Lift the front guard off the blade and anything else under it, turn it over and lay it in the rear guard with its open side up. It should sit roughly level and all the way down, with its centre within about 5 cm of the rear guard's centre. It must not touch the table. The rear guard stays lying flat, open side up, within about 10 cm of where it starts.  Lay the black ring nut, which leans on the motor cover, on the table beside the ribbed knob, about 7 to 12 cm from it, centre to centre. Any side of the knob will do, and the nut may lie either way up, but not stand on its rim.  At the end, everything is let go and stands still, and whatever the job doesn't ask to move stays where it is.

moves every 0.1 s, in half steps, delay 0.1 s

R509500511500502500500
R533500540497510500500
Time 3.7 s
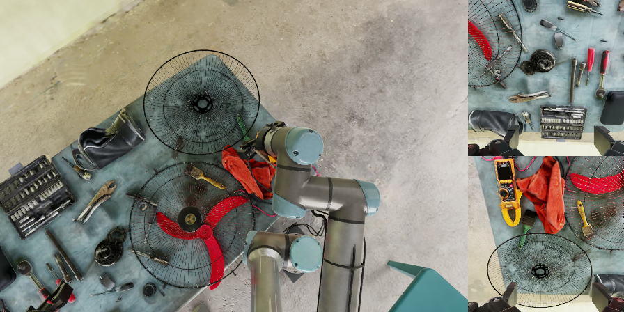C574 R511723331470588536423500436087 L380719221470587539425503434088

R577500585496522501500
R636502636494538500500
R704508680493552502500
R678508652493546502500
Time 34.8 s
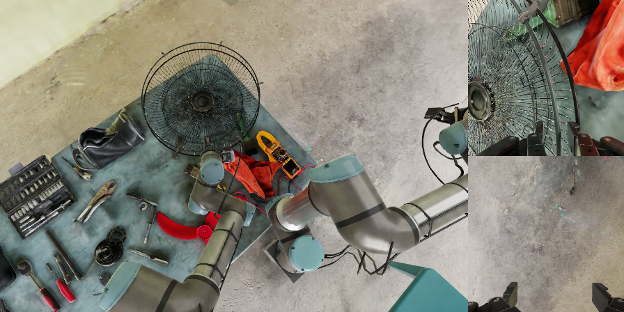C574 R674752360503593536408488538087 L471807350488585551513553416032

L510412457501500499540
L510398455501500499540
L509418464501500499540
L507440476501500499537
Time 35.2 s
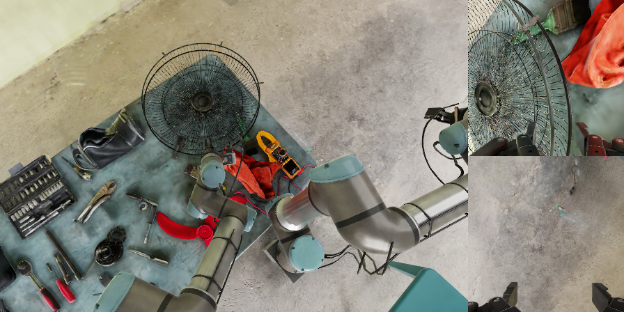C574 R674752360503593536408488538087 L472799345488585551512553416055

L503464486500500500528
L501480493500498500515
L501488496500498500510
L501492499
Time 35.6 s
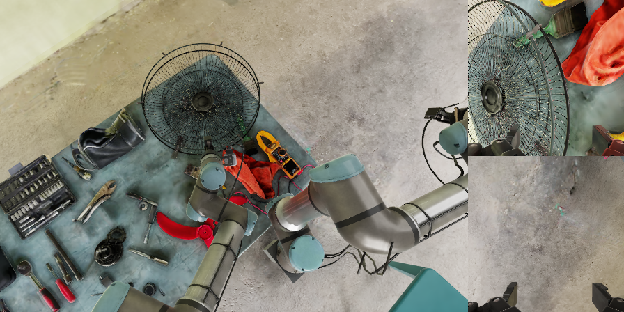C574 R674752360503593536408488538087 L473793342488585551512553416088

L500494500
L501496501
hold
hold
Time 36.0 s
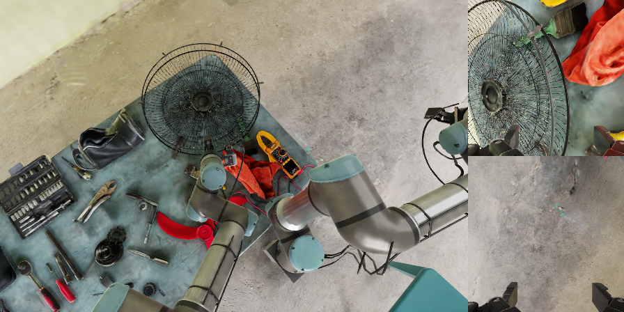C574 R674752360503593536408488538087 L473793342487585551513553416088

hold
L480504495499496499500
L425516477490484499500
L346530446479466496500
L259546399465446494500
L289540408467452494500
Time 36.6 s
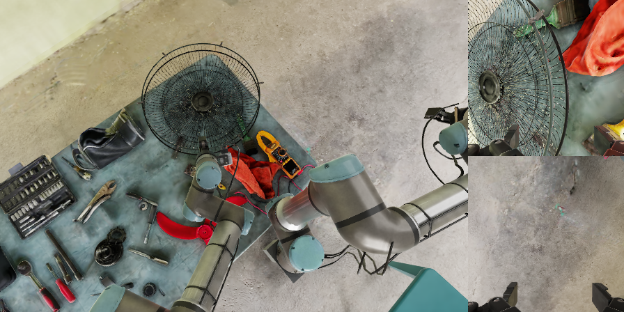C574 R674752360503593536408488538087 L462794339484587546521548415088

L240546361459436491500
L304536386469450492500
L261540334460432489500
L319530365469446492500
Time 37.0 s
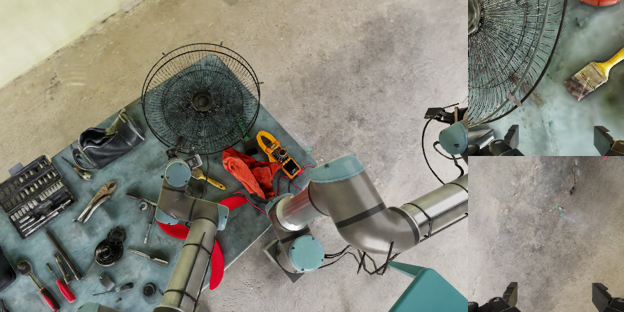C574 R674752360503593536408488538087 L437799327479593530540536416088

L280534308460430489500
L333524345469446492500
L308526290462430488500
L360518334470446491500
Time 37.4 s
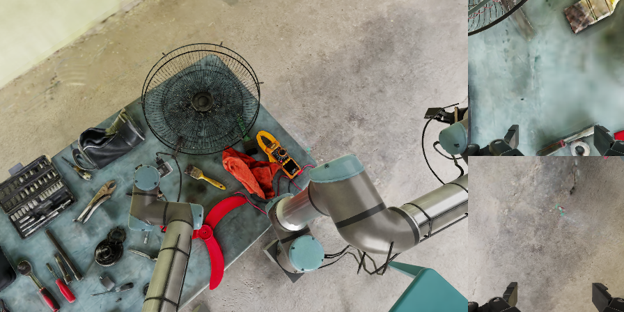C574 R674752360503593536408488538087 L413802308477597510562523425088

L347516289464434488500
L354512268462430488500
L386510310469442489500
L403506315470444491500
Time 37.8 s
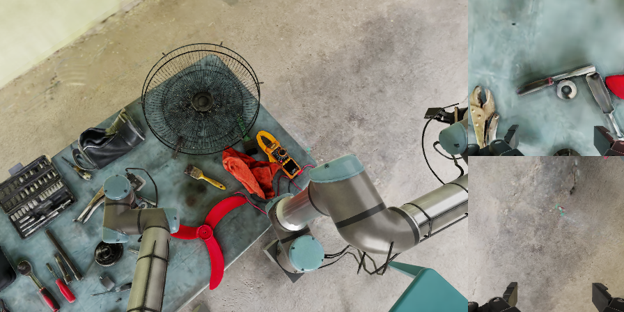C574 R674752360503593536408488538087 L392804281482598488583508444088

L431504353477456492500
L456502396483470495500
L473502433490482496500
L487502462494490497500
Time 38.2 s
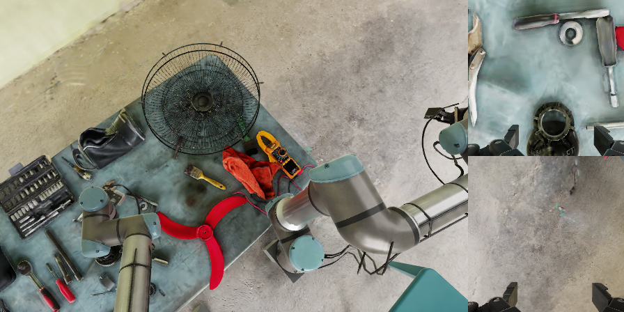C574 R674752360503593536408488538087 L384804266488597478590502457088

L494502480496494499500
L497502489
L498502493
L500502497
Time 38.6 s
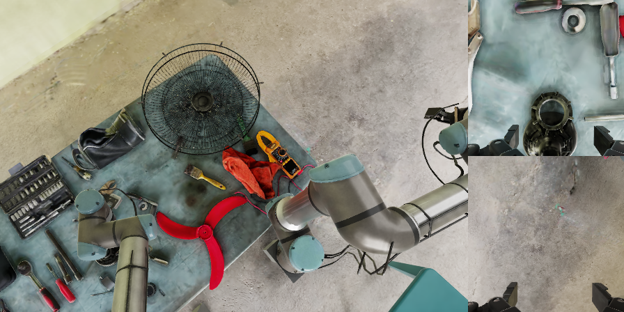C574 R674752360503593536408488538087 L383804263489596476592500460088

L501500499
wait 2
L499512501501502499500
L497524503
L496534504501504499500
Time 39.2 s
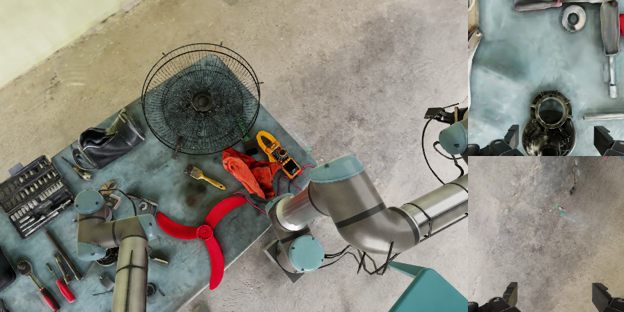C574 R674752360503593536408488538087 L383805263490596475592500461088

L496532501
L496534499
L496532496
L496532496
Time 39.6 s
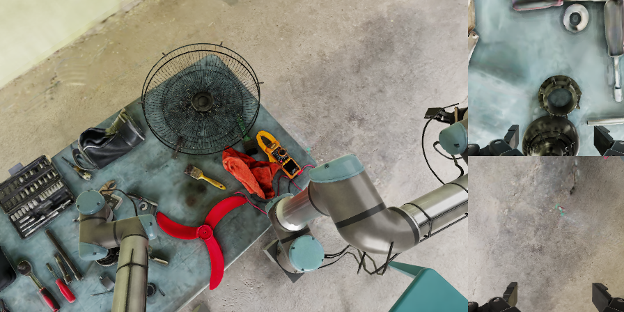C574 R674752360503593536408488538087 L383809263490596476591500460088

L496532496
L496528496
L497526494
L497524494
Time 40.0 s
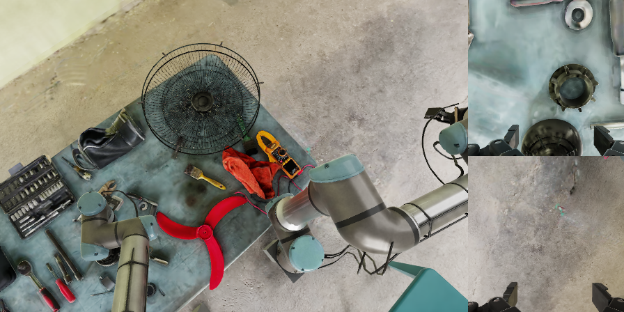C574 R674752360503593536408488538087 L382812263490596476591499459088

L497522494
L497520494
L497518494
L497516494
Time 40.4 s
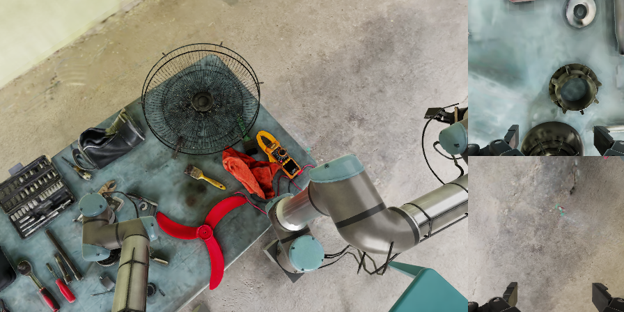C574 R674752360503593536408488538087 L382814262490596476591499459088

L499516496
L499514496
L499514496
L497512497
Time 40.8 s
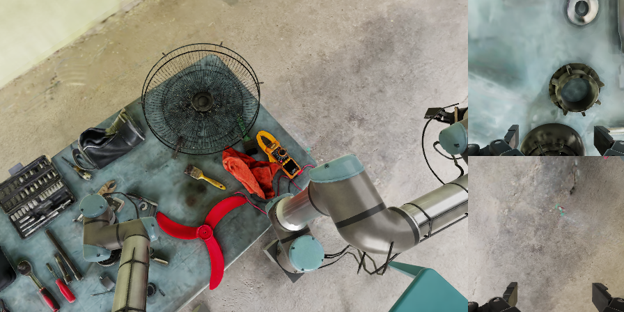C574 R674752360503593536408488538087 L382816262490596476591499459088

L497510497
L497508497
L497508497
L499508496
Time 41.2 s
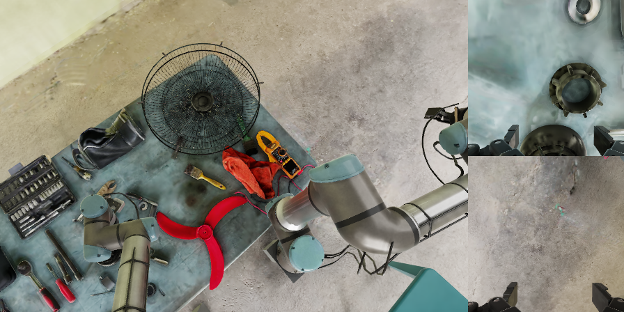C574 R674752360503593536408488538087 L382817261490596476591499459088

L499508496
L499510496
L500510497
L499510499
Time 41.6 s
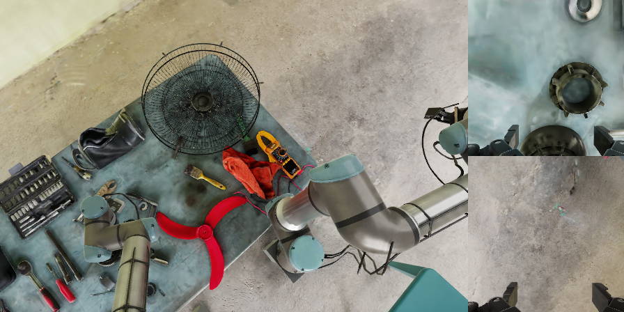C574 R674752360503593536408488538087 L382818261490596476591499459088

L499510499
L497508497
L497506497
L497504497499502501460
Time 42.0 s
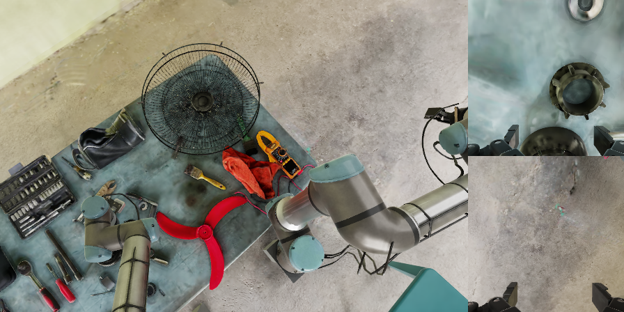C574 R674752360503593536408488538087 L381819261490596476591499459088

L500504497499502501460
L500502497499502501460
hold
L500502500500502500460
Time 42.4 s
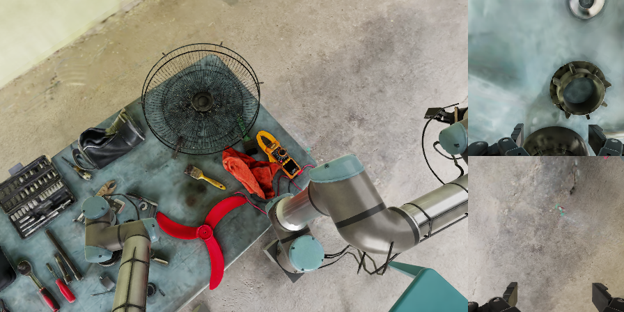C574 R674752360503593536408488538087 L381820261489596475591500459070

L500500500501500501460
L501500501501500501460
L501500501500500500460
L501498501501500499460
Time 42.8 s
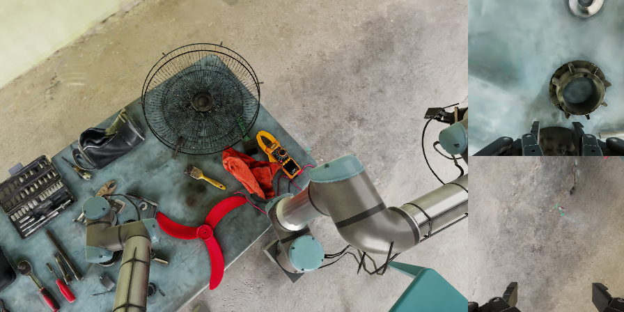C574 R674752360503593536408488538087 L381820260489596475591500458035

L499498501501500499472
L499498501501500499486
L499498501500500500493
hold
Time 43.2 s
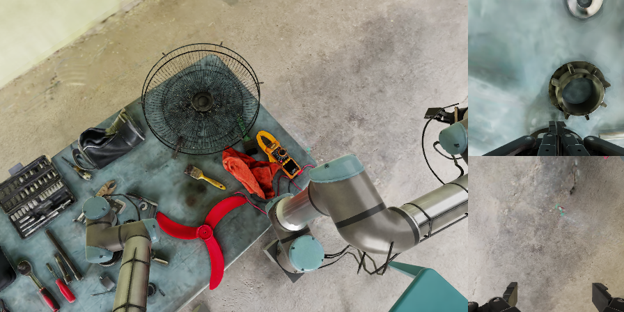C574 R674752360503593536408488538087 L381820261489596476591500458003

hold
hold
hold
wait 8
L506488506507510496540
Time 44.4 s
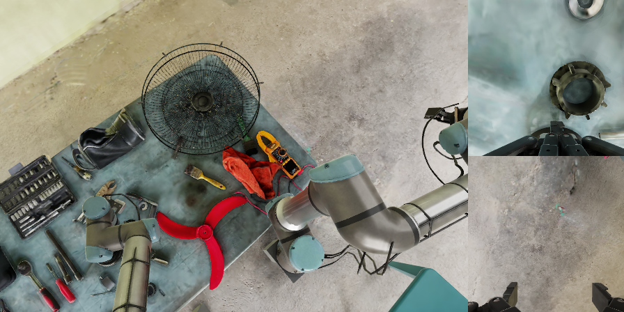C574 R674752360503593536408488538087 L381820261489596476591500458000

L514476511511520491540
L522472515515526490540
L524470518517528488540
L526476519515528490540
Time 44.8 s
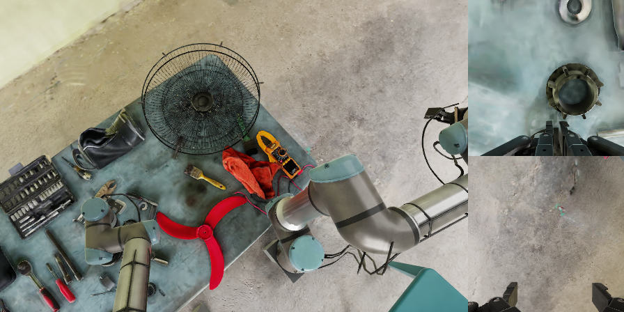C574 R674752360503593536408488538087 L383818262490598480587499452026

L524480518513524490540
L526486516511522491540
L524490515510520493540
L523492514510518493540
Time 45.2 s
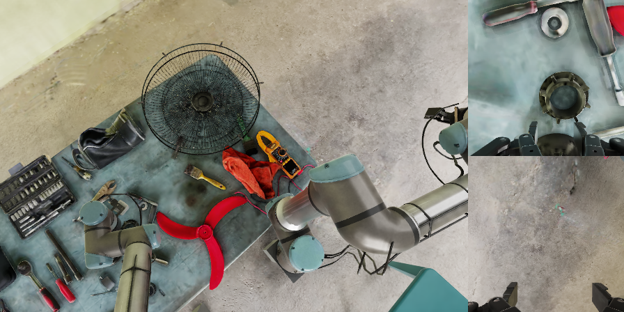C574 R674752360503593536408488538087 L386816264492599486583498444053

L521494512510516493528
L520496511508516494513
L517496511508514494507
L514496508507510496500
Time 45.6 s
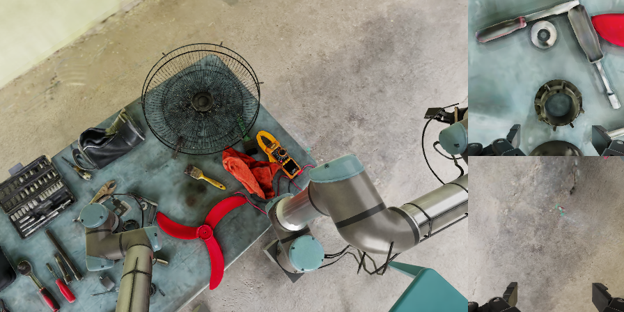C574 R674752360503593536408488538087 L388815265494599490579498438086

L511498508506510497500
L510500507506510497500
L510500507506510497500
L509502505506510497500
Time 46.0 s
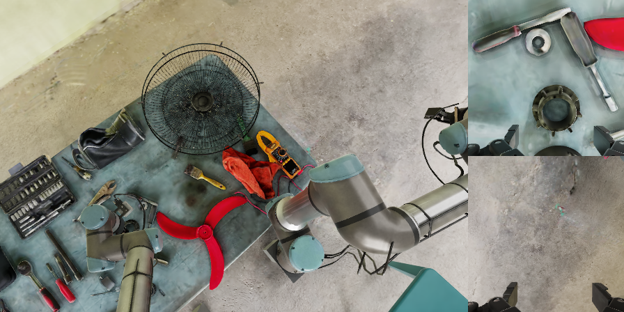C574 R674752360503593536408488538087 L390815266496600493575499434087

L510502504506510497500
L509502505506510497500
L507502504506510497500
L507500504506508497500
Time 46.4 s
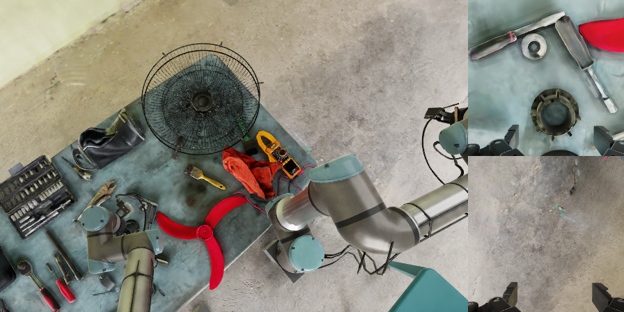C574 R674752360503593536408488538087 L391816267496600495573499432087

L507500504506508497500
L507500504504508496500
L506502503504508496500
L504504501504508496500
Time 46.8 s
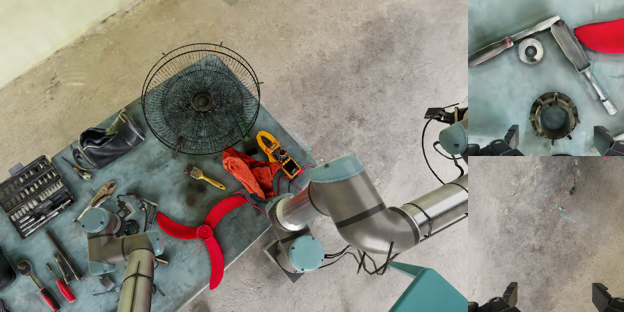C574 R674752360503593536408488538087 L392816267498600497571499429087

L503504503506508497500
L501506501506508497500
L501506501506508497500
L501506501503508497500
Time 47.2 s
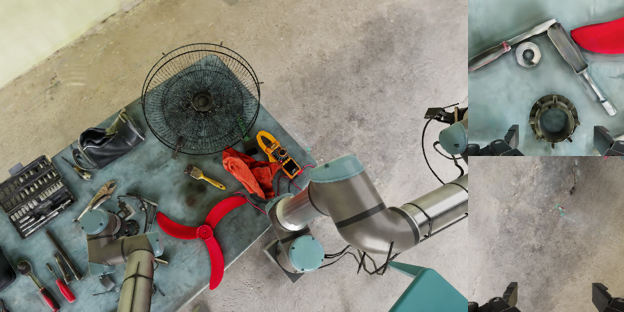C574 R674752360503593536408488538087 L392817268499600499568500427087

L500504500503506497500
hold
hold
hold
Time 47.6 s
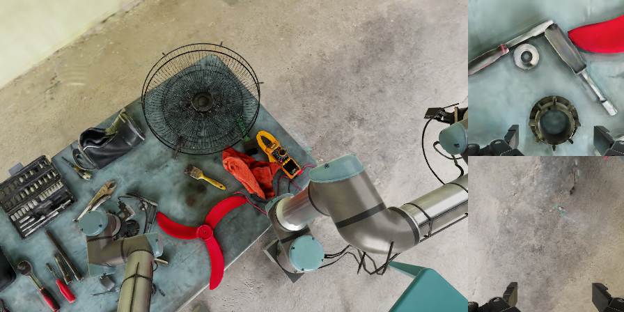C574 R674752360503593536408488538087 L392817268500600500566500425087

hold
hold
hold
hold
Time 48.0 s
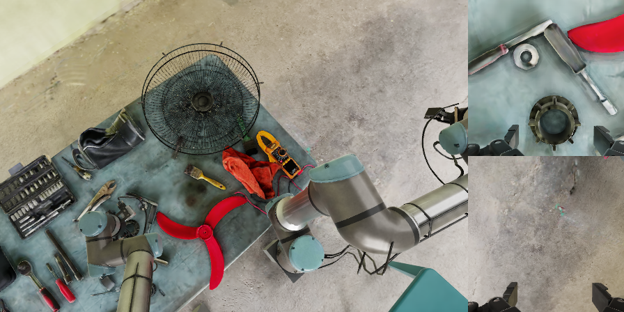C574 R674752360503593536408488538087 L392817268501600500566500425087

hold
L500508500
L500514500
L500520500
L500522500
L500522500
L500522500
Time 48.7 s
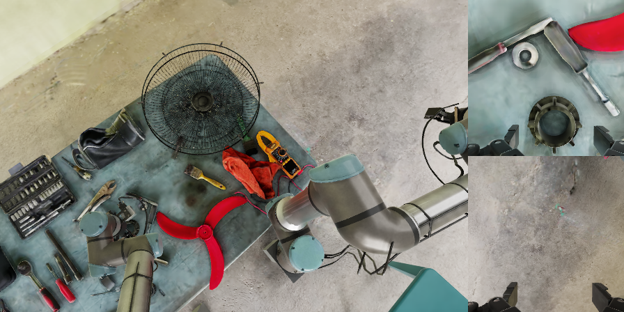C574 R674752360503593536408488538087 L392819268501600500566500425087

L500520500
L500518500
L500516500
L500514500
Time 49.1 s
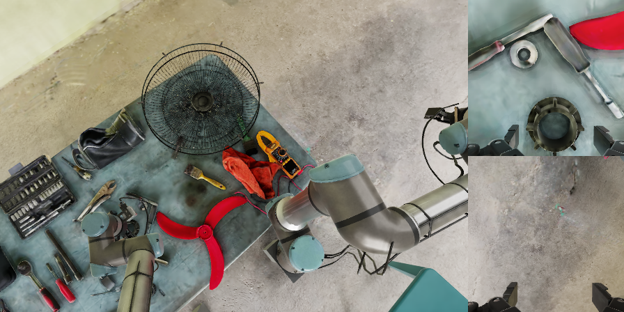C574 R674752360503593536408488538087 L392822268501600500566500425087

L500514500
L500512500
L500512500
L500510500
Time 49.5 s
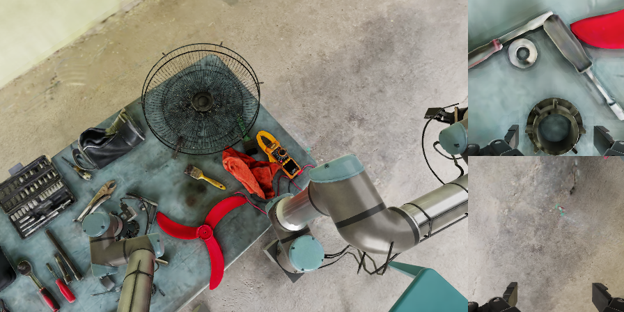C574 R674752360503593536408488538087 L392823268501600500566500425087

L500510500
L500508500
L500508500
L500508500
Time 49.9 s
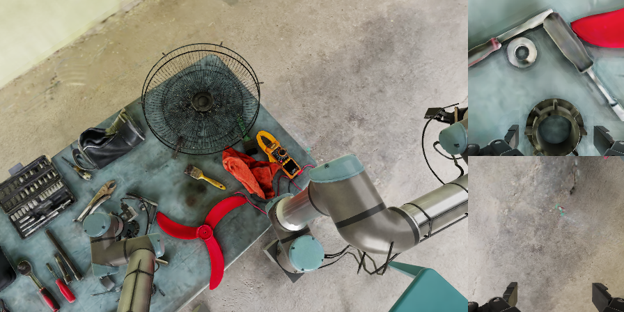C574 R674752360503593536408488538087 L392825268501600500566500425087

L500508500
L499508501
L499508501
L499508501
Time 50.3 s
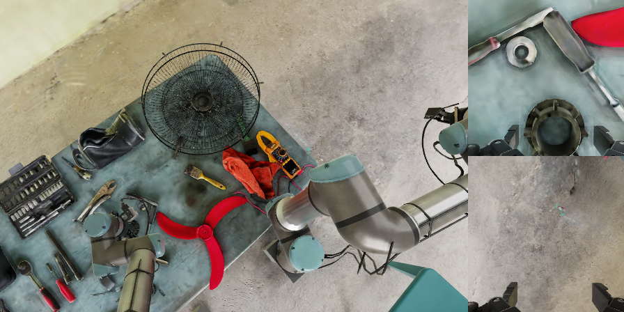C574 R674752360503593536408488538087 L392825268501600500566500425087

L500508500
L500506500
L500506500500500500460
L500504500500500500460
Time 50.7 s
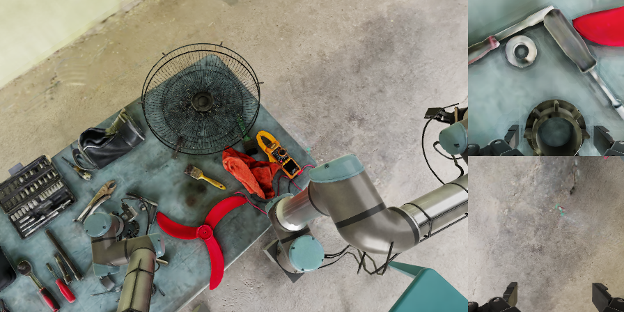C574 R674752360503593536408488538087 L392826268501600500566500425087

L500502500500500500460
hold
L500500500500500500460
L500494497499500501460
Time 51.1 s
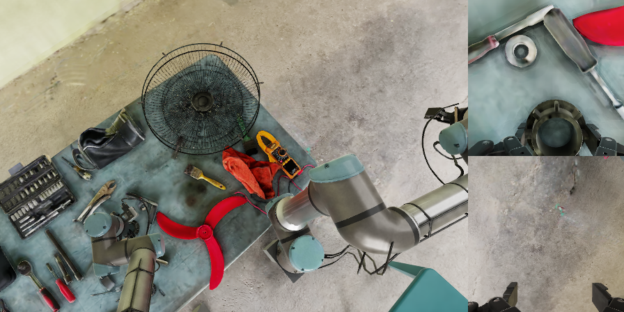C574 R674752360503593536408488538087 L392827268501600500566500425070

L500494497499500501460
L500494497499500501460
L500496500
L501496501
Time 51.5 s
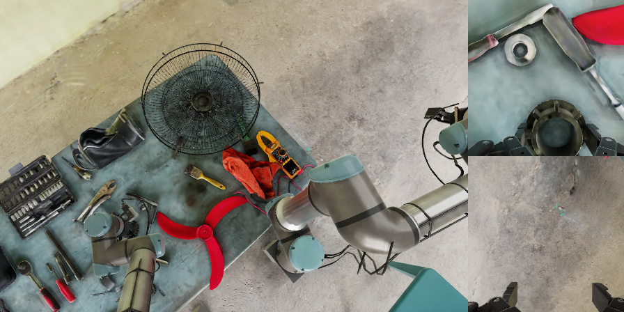C574 R674752360503593536408488538087 L392826267500600500566500425070

hold
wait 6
L501490499
L500478497
L507456487
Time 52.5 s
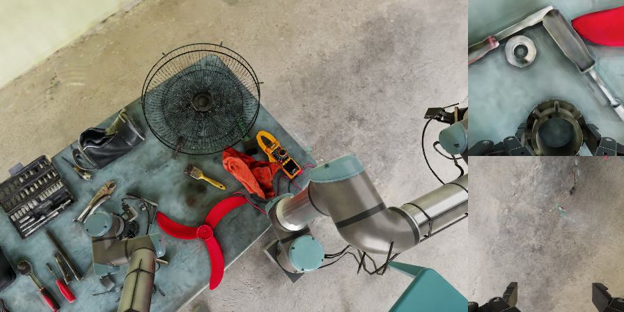C574 R674752360503593536408488538087 L392826267500600500566500425070

L514440477500498500490
L527430451500492500490
L540426427500486500490
L538440423500484500490
